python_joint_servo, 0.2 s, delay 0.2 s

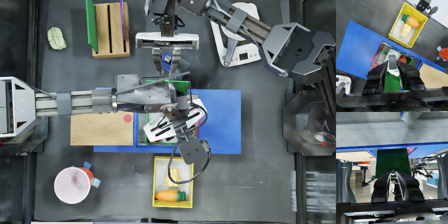R joints -33 42 -38 50 111 68, 110 -2 181, -82 2 -57, -4 -100 1, 13. L joints 5 25 -17 -21 76 70, -26 -32 144, -33 -13 -93, -46 89 4, 20. Camera -17 -1 848, 6 -1 -100, 0 -100 1
right.servo_j([-0.584, 0.732, -0.657, 0.874, 1.942, 1.185])
right.gripper.move(0.013)
left.servo_j([0.093, 0.443, -0.295, -0.361, 1.322, 1.227])
left.gripper.move(0.020)

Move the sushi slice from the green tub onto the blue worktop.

right.servo_j([-0.574, 0.731, -0.644, 0.874, 1.933, 1.176])
right.gripper.move(0.000)
left.servo_j([0.025, 0.494, -0.466, -0.211, 1.215, 0.611])
left.gripper.move(0.000)
